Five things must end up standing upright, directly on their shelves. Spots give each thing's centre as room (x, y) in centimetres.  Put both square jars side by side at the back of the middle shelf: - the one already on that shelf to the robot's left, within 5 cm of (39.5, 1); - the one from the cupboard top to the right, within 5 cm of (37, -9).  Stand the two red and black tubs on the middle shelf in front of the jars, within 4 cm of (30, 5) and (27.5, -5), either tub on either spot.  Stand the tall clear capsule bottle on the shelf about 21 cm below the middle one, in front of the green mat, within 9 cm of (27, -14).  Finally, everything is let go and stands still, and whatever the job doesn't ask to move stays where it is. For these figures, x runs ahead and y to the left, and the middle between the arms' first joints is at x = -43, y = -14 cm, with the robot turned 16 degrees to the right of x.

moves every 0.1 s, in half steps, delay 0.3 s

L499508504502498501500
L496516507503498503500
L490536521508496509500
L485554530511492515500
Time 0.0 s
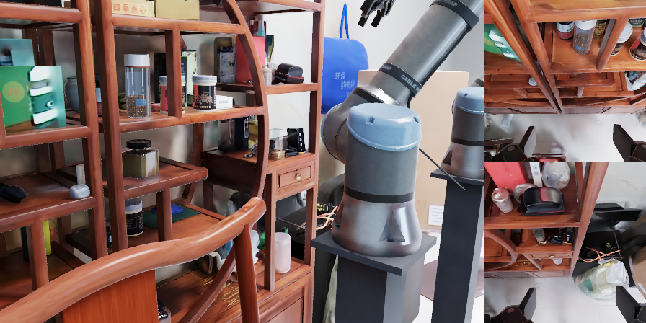C513 R600473617465587534568499573087 L477471478462587531567503574088

L478580544516490521460
L473602556519486524460
L470616563521484528460
L469624568524482531490
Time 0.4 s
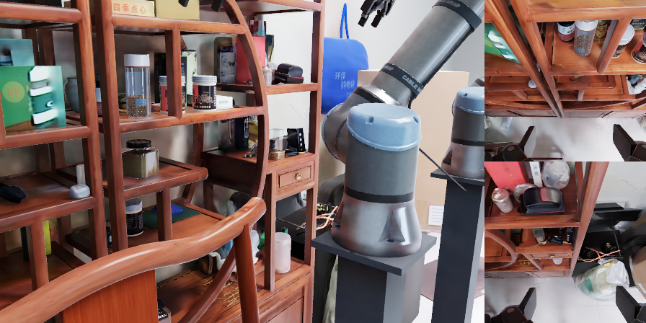C513 R600473617465587534568499573087 L476475480458585533566503575088

L470624566524482531465
L471622565524484531481
L474616562522484529500
L476610559521486528500
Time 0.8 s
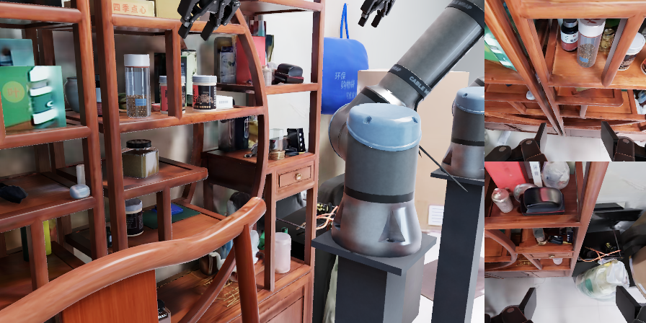C513 R600473617465587534568499573087 L472488487447577536560504580058

L479604556519486527500
L480600554518486526500
L481594550516486524500
L483592548516486524500
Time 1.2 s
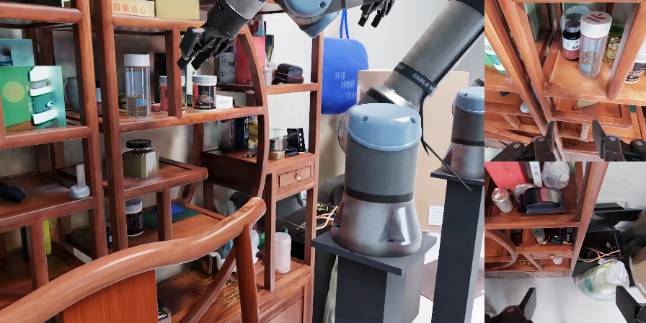C513 R600473617465587534568499573087 L468502495435566539554504584046

L481588547515488523500
L482586545515488523500
L482588545515488523500
L481588547515488523500
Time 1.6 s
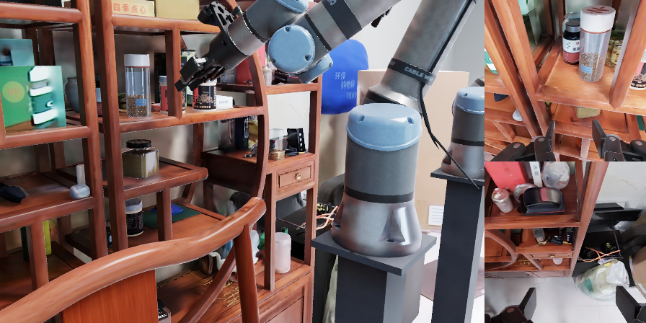C513 R600473617465587534568499573087 L465514501427556539549503587046

L480594548515486526500
L478600550516486527500
L474610559518484531500
L470622563518484534500
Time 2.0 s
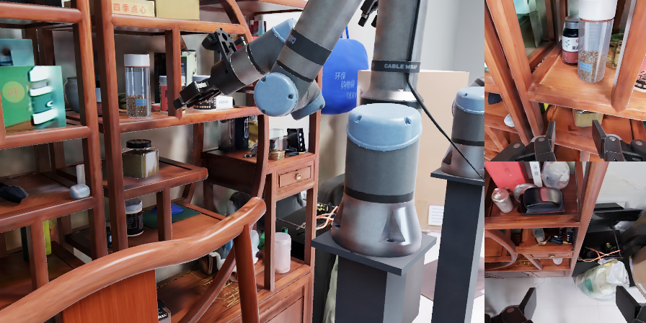C513 R600473617465587534568499573087 L462524507420546538544503590046

L463630574520482538500
L457638581520482541500
L453634583519482542500
L453626583516482543500
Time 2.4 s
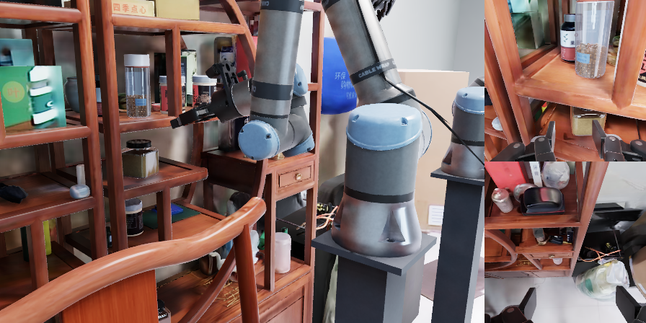C513 R600473617465587534568499573087 L458537513413533535538502592046

L456610573514484539500
L461594564511486533500
L471570549508490525500
L479552537506492518500
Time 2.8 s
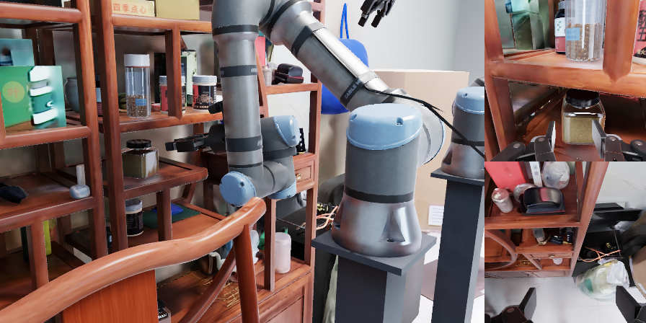C513 R600473617465587534568499573087 L452552524406515530531501595046

L486532522504496511500
L491520513502498507500
L496510507
L499506504
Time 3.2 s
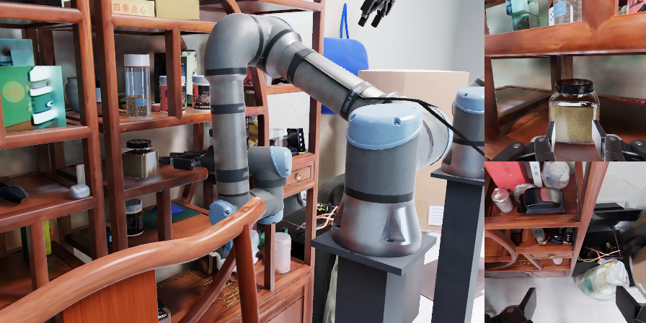C513 R600473617465587534568499573087 L448561530404503526526500597046

hold
hold
hold
hold
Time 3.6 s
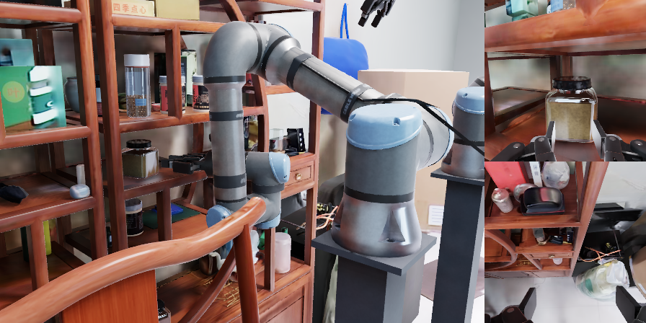C513 R600473617465587534568499573087 L447563531403501526526500597046

hold
L489500504
L481498507500502500500
L460498513500506500500
L440498518500510500500
L428498517500512500500
L418498517500516500500
L416496512500518500500
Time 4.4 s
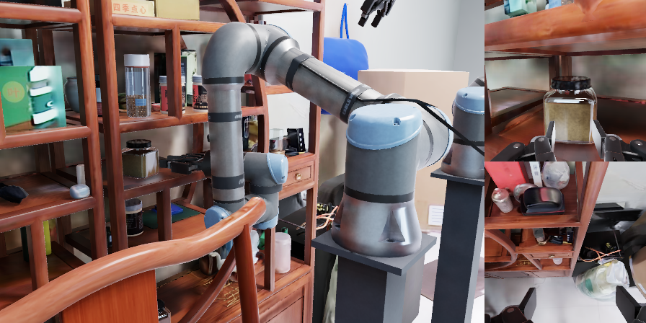C513 R600473617465587534568499573087 L445563532404500526526500596046

L416496510500518500500
L420496508500520500500
L424496506500520500500
L434496507500520500500
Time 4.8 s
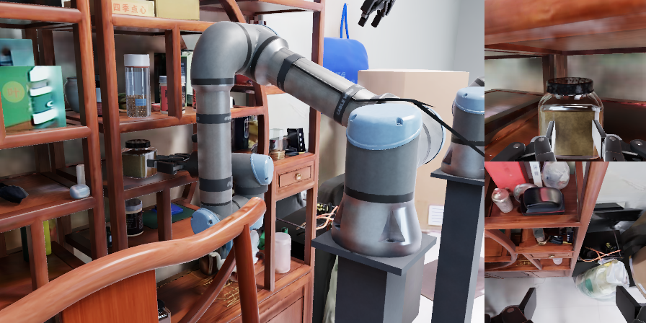C513 R600473617465587534568499573087 L436564534405500532532500595046

L442496503502520501500
L452496504502518501500
L459496502502516501500
L467498501500514500500
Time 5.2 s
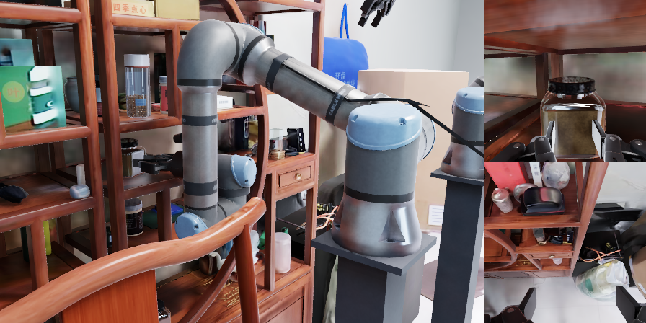C513 R600473617465587534568499573087 L428564535408501539539500592046

L473500501500512500500
L476500501500510500500
L477500502500510500500
L480500502500510500500
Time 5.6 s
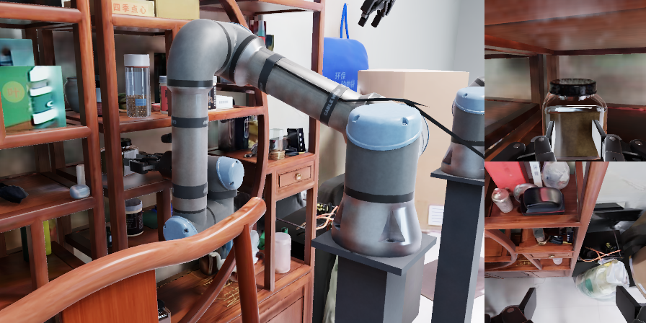C513 R600473617465587534568499573087 L422563536411500546546500589046

L482500500500510500500
L484500500498508499500
L486500501498506499500
L490500499
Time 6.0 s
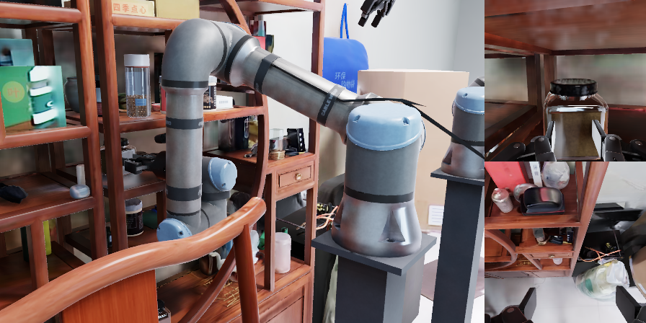C513 R600473617465587534568499573087 L419563536413500550550500587046

L493498499
L496496499
L497496500
L497496500
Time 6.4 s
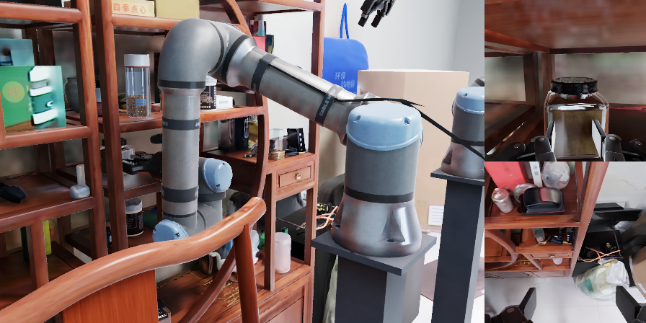C513 R600473617465587534568499573087 L418563536415500553553500585046

L497496500
hold
hold
hold
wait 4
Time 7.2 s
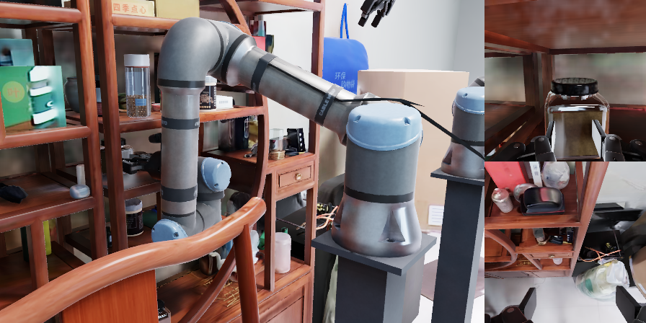C513 R600473617465587534568499573087 L417563536415500553553500585046

L510502495
L518502489
L539500476
L558498466498500496500
L596490453495500488536
L626484444490498481536
L658494440490496481536
L679508437490492484536
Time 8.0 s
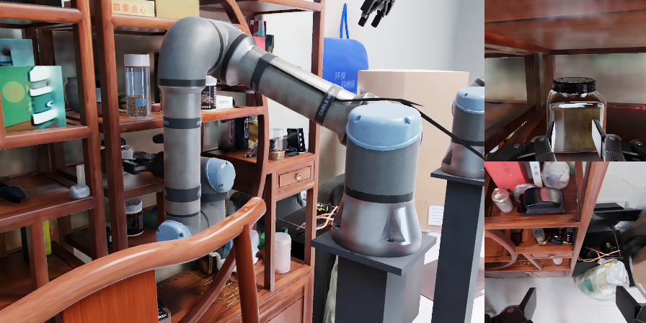C513 R600473617465587534568499573087 L421563534415501553553500585046

L676530445493492489529
L665548451495492493514
L638584465497494495500
L612610477497496495500
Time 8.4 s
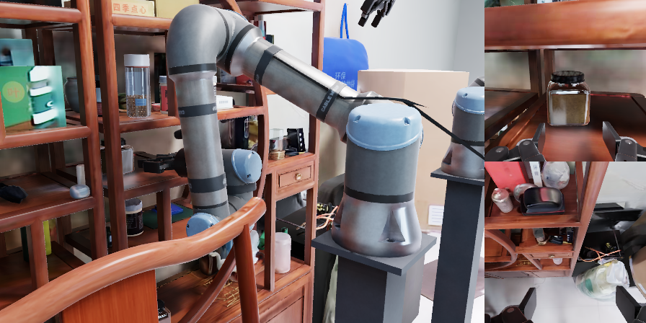C513 R600473617465587534568499573087 L438562527415509551551500586076

L582652493497500495500
L559686505497502495500
L540712515497506495500
L526730519495510493500
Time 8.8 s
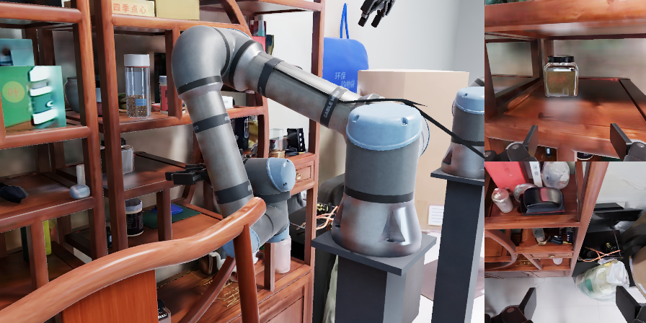C513 R600473617465587534568499573087 L455571523413512549549500587082

L519740521497512492500
L514746520495516490500
L510748519495516490500
L506748518493518489500
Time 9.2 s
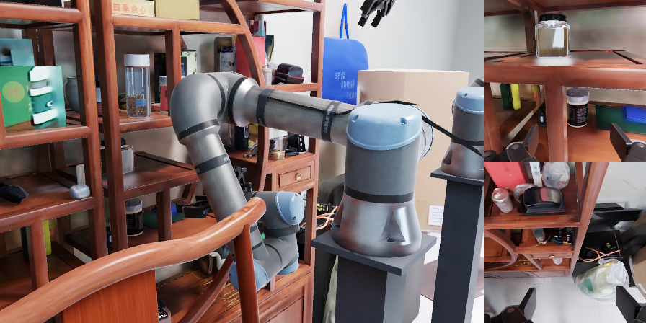C513 R600473617465587534568499573087 L460594524415514550551500586083

L496742520492518488500
L487736521492518488500
L481720523491518489500
L476706522491518489500
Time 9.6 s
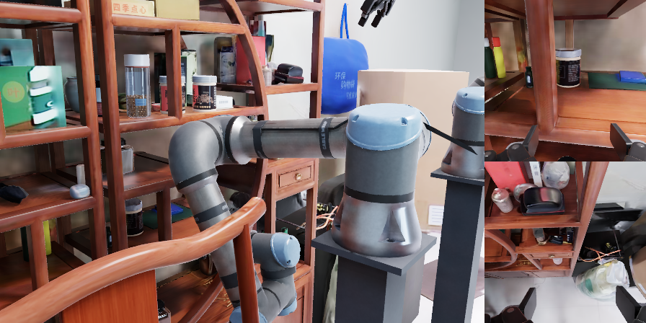C513 R600473617465587534568499573087 L461623527419519555556500583083

L476676519491518489500
L479652516492516491500
L484614513494512492500
L488586508495510493500
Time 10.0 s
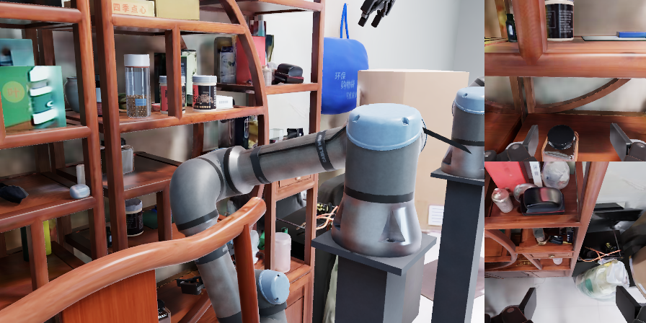C513 R600473617465587534568499573087 L458650530424524561563500578083

L495556503498506496500
L499534502
L502520501
L503512500
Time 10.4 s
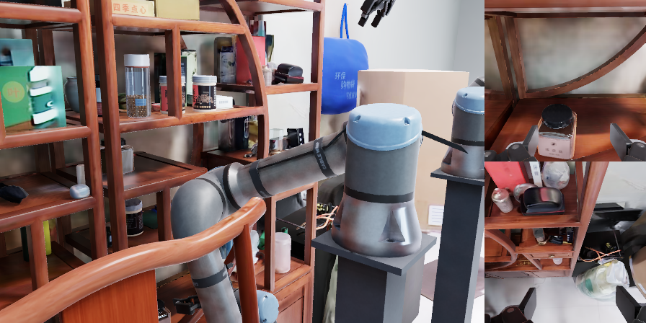C513 R600473617465587534568499573087 L456665531429528564567500574083

L503508500
L504506498
L504504498
L504504498
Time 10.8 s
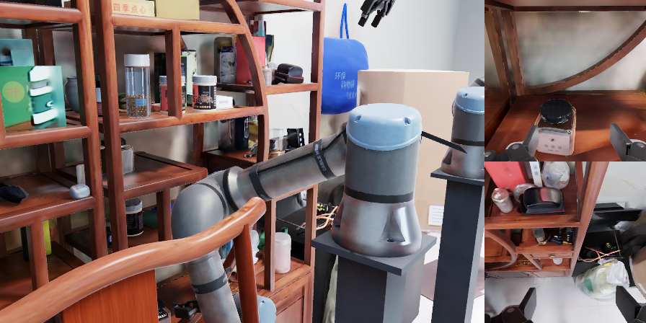C513 R600473617465587534568499573087 L455668532430529565568500574083

L504504498
L504504498
L504504498
L504504498
L503502500
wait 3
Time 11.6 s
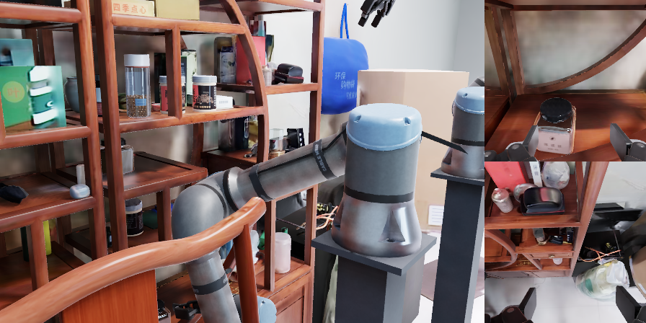C513 R600473617465587534568499573087 L456668532430529565568500574083

L493504499500502500500
L486510501500504500500
L462524504500510503500
L439536506502516504500
L408548524505510507500
L384554543508504509500
L377554561508494509500
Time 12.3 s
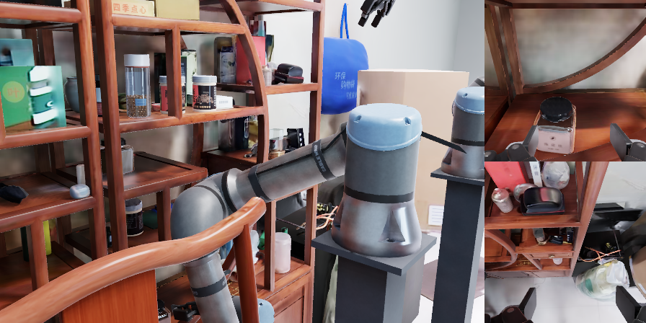C513 R600473617465587534568499573087 L454670532431529566569500572083

L377550574508486509500
L394540575508486506500
L409530573506488505500
L432520558505492504500
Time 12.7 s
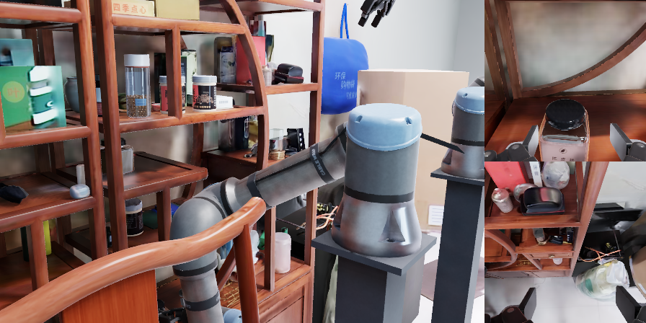C513 R600473617465587534568499573087 L442676536431525568571500571083

L448514545
L467508530
L480504517
L489502509
